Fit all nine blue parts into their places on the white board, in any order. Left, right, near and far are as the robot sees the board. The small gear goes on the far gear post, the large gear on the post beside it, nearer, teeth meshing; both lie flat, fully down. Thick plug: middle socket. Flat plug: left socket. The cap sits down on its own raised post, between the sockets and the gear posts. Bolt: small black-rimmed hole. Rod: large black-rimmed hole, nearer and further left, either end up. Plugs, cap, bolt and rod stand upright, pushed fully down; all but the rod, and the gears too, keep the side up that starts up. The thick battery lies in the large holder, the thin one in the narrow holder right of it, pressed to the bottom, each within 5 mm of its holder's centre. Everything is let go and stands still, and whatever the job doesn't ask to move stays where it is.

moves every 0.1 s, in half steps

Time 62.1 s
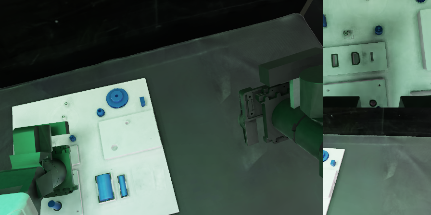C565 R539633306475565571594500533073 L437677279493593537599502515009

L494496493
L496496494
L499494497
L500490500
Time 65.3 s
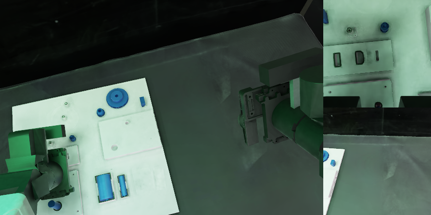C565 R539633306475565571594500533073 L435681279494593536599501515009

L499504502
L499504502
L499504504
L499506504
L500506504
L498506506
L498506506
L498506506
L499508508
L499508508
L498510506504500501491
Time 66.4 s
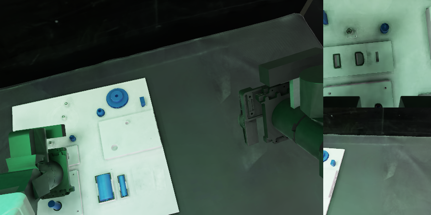C565 R539633306475565571594500533073 L435681280494593537599501515009

L499512502506500500491
L500512494512500502491
L500508494518500503491
L501500492522500504491
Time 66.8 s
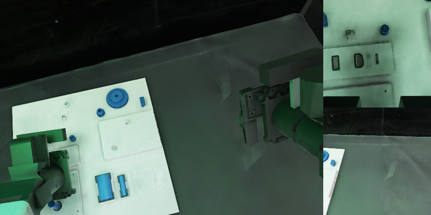C565 R539633306475565571594500533073 L435683280493590543599501515009

L502502490522500504491
L501502492514500503491
L501502492506500500491
L500502494
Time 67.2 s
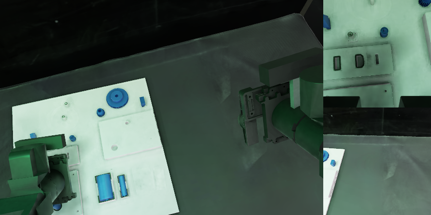C565 R539633306475565571594500533073 L435683280492587549599501515009

L500502494
L500502494
L500502494
L500502494
L500502494
L500500496502500501507
L500498500
L500498500500500500514
L500498500500500500514
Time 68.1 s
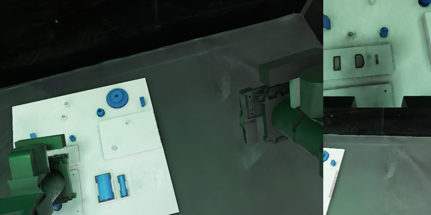C565 R539633306475565571594500533073 L435683280492587549599501515020

L499498502500500500509
hold
L499494502
L499494502
L499494502
L499488502
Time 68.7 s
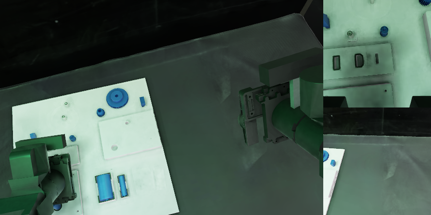C565 R539633306475565571594500533073 L435684279492587549599501515023

L499482502
L498474506
L498466510506500502500
L502448524508500501506
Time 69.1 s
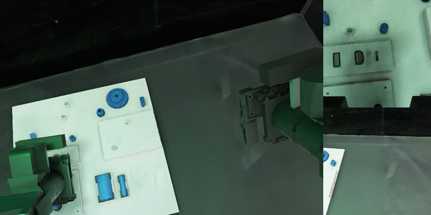C565 R539633306475565571594500533073 L435683278492588546599501515024

L508434535510498502506
L518426560516496504500
L527432574518496503500
L534450568515494501500
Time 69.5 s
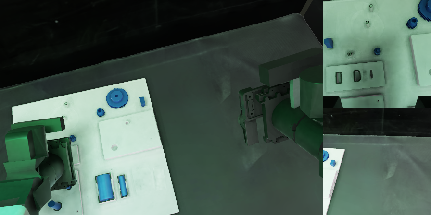C565 R539633306475565571594500533073 L437672287492584553599500515029

L537474565510492502500
L539488566508490501500
L543490572510490502500
L549490574512490502500
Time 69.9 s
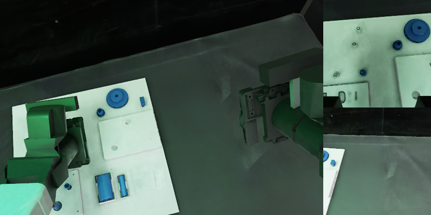C565 R539633306475565571594500533073 L444670298490582557599501517029

L551490575514488503500
L551492575515488501500
L553496574515488501500
L556500572515488501500
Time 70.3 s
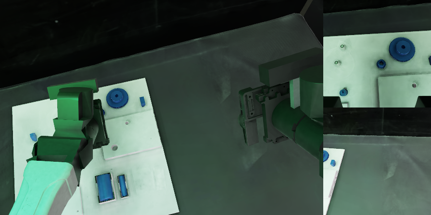C565 R539633306475565571594500533073 L453669310487578561598501519029

L559502569516488502500
L563508566516488502500
L564510563515488501500
L565512561513488500500
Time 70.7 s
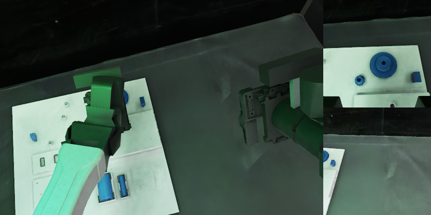C565 R539633306475565571594500533073 L463671320484574565598501522029

L564516552513490500500
L557516543511490500500
L547516533508492501500
L538512529506492500500
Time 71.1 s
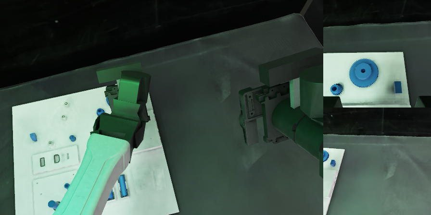C565 R539633306475565571594500533073 L472674326482571568597501524029

L530508522506492500500
L526508516504494500500
L522512508
L522514508
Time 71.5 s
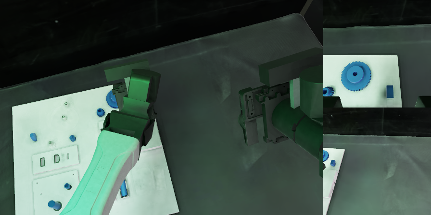C565 R539633306475565571594500533073 L475675328481570569597501525029

L523516507
L523514507
L524514505
L521510506
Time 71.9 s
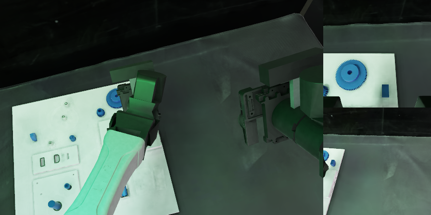C565 R539633306475565571594500533073 L477677329481570569597501526029

L517508506
L513506505
L509506504
L510506502
L510506502
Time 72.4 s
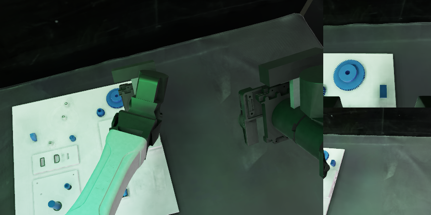C565 R539633306475565571594500533073 L478677329481570569597501526029

L510506502
L508504501
L506502502
hold
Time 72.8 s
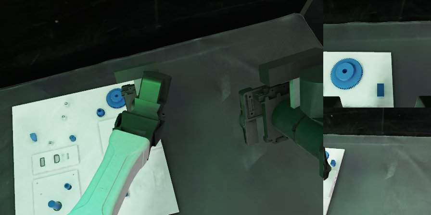C565 R539633306475565571594500533073 L479678329481570569596501526029

hold
hold
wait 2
L495510513
L493516525500504500500
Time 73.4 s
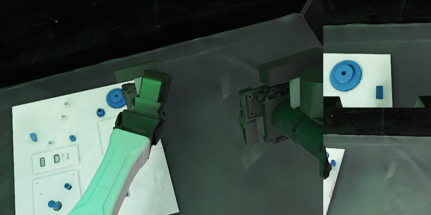C565 R539633306475565571594500533073 L480678330480569570596500527029

L490520526
L490522522
L490516520
L487512518
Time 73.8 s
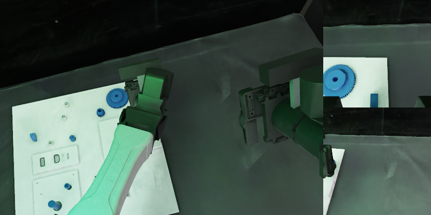C565 R539633306475565571594500533073 L481681334481569570597501526029

L483510517
L482512514
L484514513
L484516513
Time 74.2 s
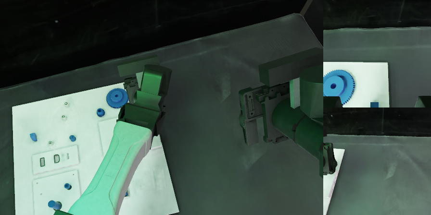C565 R539633306475565571594500533073 L480682337481568570597501526029

L486512510
L487508506
L487506501
L489502500
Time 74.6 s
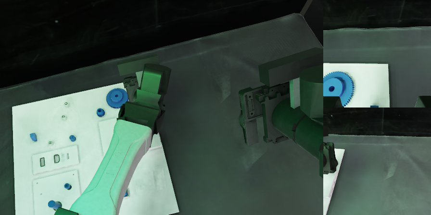C565 R539633306475565571594500533073 L479683338480569570597501526029

L489504500
L487504500
L489504500
L492502499
hold
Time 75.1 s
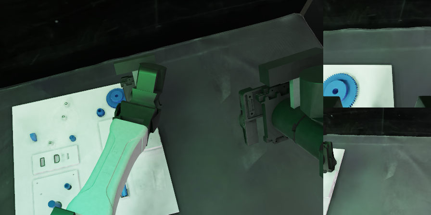C565 R539633306475565571594500533073 L477684338481569570597501525029

hold
L503502497
hold
hold
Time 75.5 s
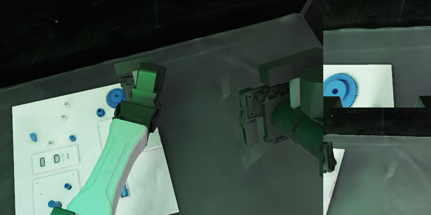C565 R539633306475565571594500533073 L478684338482569570597501525029

L501502498500500500471
L501502498500500500471
L501502498500500500486
L501502498500500500492
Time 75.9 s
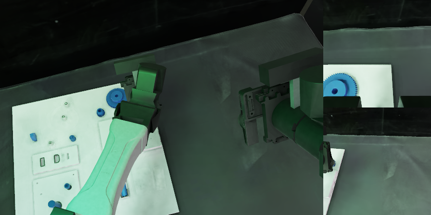C565 R539633306475565571594500533073 L478684338482569570597501525009

L501502498500500500492
L501502498500500500492
hold
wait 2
L500502496
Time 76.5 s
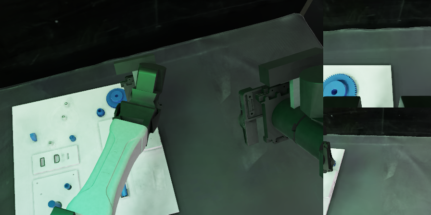C565 R539633306475565571594500533073 L478684338482569570597500525009

L500502496
L500502496
L500502496
L500502496
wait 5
L499492497
L499482497
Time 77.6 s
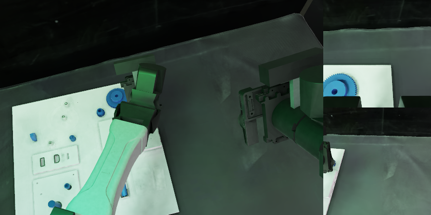C565 R539633306475565571594500533073 L478684338482569570597500525009

L497474497
L496466500
L489454502501500496492
L484444503505502493492
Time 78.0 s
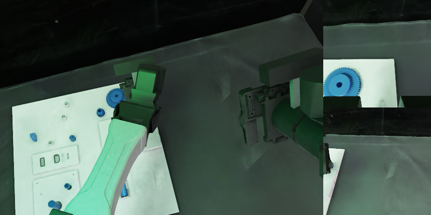C565 R539633306475565571594500533073 L477684335481572566597503525009

L475432503507502492492
L465422502511500489492
L455412496511500489492
L451402494513500488492
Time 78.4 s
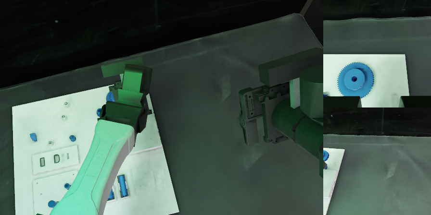C565 R539633306475565571594500533073 L471682331484576563597500525009

L451402494514502486492
L452408491515504484492
L454418487513504483492
L454426487513504483492
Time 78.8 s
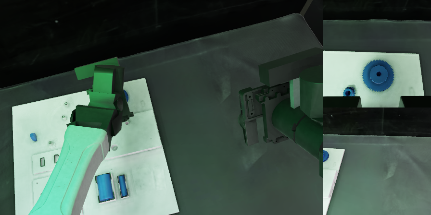C565 R539633306475565571594500533073 L462676326488578562596494526009

L453428489515504484492
L454428487515504482492
L454428487515504482492
L454430485517506483492
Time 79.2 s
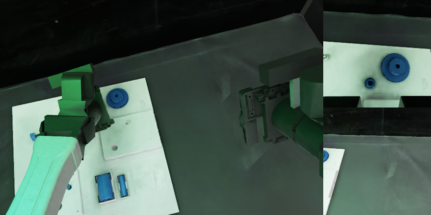C565 R539633306475565571594500533073 L453674320495579561595486527009

L456434486516506485492
L456438481515506484492
L458442482516506485492
L456446479516506487492
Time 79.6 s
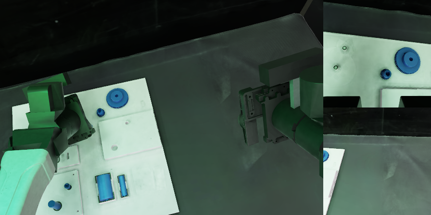C565 R539633306475565571594500533073 L445673313502580560594478527009

L456448479516506487492
L456450479515506489492
L456452479517506489492
L456454479517506489492
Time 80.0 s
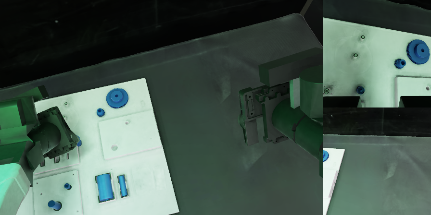C565 R539633306475565571594500533073 L438674305508580559592470527009

L458460480516506491492
L458464480515504493492
L461468483517504496492
L463472486516504497492
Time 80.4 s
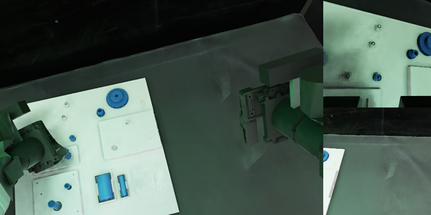C565 R539633306475565571594500533073 L432676298513580558589465528009

L466474494517504500492
L469476497518504503492
L478468509518504504492
L481468512515504506492
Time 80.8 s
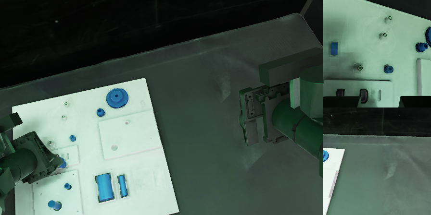C565 R539633306475565571594500533073 L429679293515580559589463527009

L480468518517502506492
L478474519517502506492
L477476521515500506492
L478476524515500506492
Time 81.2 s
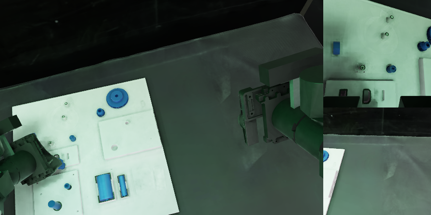C565 R539633306475565571594500533073 L428680293516579560589463525009

L480478525513500505492
L479484522511500504492
L477488521511500504492
L477490521511500504492
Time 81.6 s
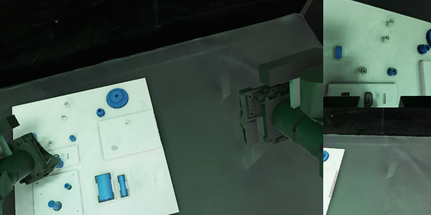C565 R539633306475565571594500533073 L427680294515577562590463524009

L482490519509500504492
L485490518507500503492
L487488518507500503492
L486488520507500503492
L486488520507500503492
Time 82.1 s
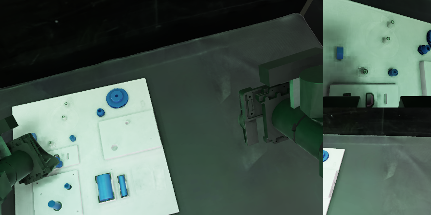C565 R539633306475565571594500533073 L426680294515577562590463524009

L487490518507500503492
L490490515
L493492512
L496492511
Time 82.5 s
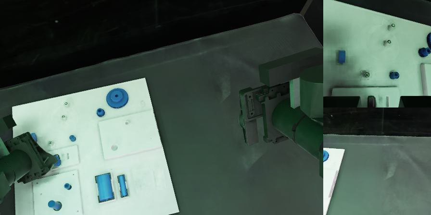C565 R539633306475565571594500533073 L425680295515576564590463523009

L496492511
L497492507
L499496504
hold
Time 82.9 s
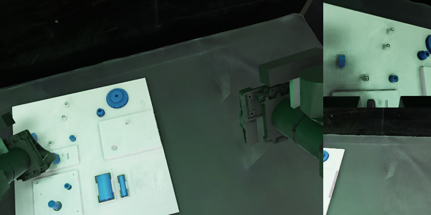C565 R539633306475565571594500533073 L425679296514575565590463523009

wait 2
L498506499
L496512500
L496514499
L498520495
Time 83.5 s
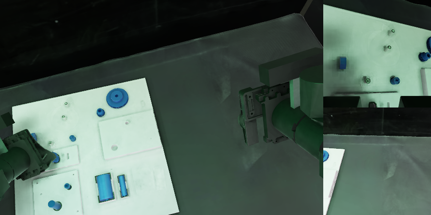C565 R539633306475565571594500533073 L424680297514574565590463523009

L500522496
L500520494
L504524489
L504524489
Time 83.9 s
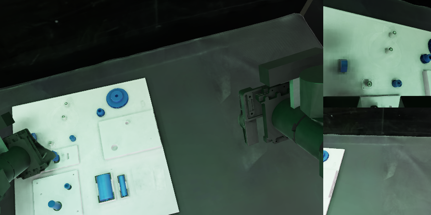C565 R539633306475565571594500533073 L423680298514573566590463522009

L505524487
L506528483494500500492
L506526483492500499492
L507526481493500497492
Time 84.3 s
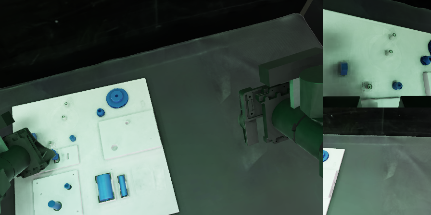C565 R539633306475565571594500533073 L423681299513573567591464521009

L508526479493500497492
L508524479493500497492
L507524481493500497492
L506518483494500498492
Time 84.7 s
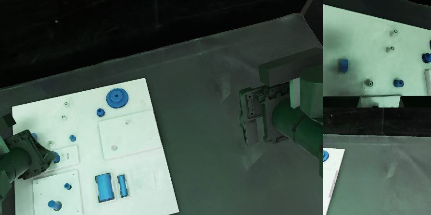C565 R539633306475565571594500533073 L423682298514574566590463522009

L505514487
L505514487
L504514489494500500492
L504514489494500500492
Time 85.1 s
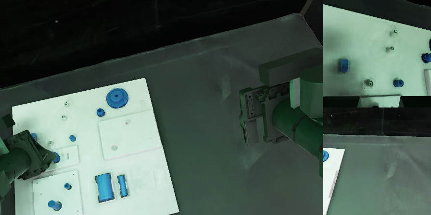C565 R539633306475565571594500533073 L423682298515573567590463521009

L504514489494500500491
L502514488494500500492
L502514488494500500492
L498512489494500500492
L495512490494500500492
L494512493
L491512495
L491512496
L489512500
L490512503493498508492
L492512503493498512492
